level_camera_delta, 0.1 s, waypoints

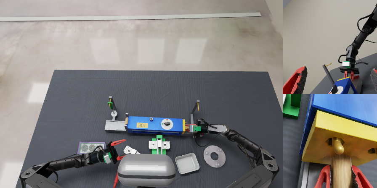R 266 1172 388, -81 53 27, 6 -38 92, 22. L -106 986 218, 92 -35 19, 36 49 -79, 67. Camera 1261, -2 88 48, 100 2 0

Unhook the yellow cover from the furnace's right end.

R513496499499502500478 L500500499499499499501
